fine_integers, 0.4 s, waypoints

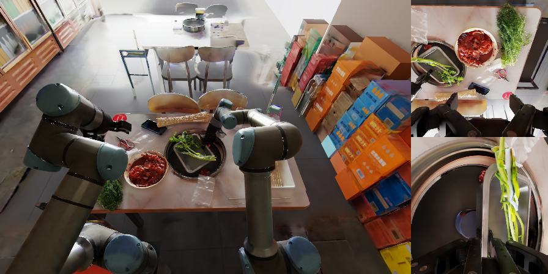R 607 37 82, -31 39 -87, -41 77 49, 11. L 370 375 484, 48 1 -88, -3 100 0, 88. Camera -119 43 1036, 65 -1 -76, 0 -100 2
60658,3696,8153,7182,-27515,-6951,1133,36956,37494,48407,-370,26383,63,8760

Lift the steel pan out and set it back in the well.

59714,2427,17924,7172,-26506,-10774,0,36958,37494,48411,-371,26382,63,8760
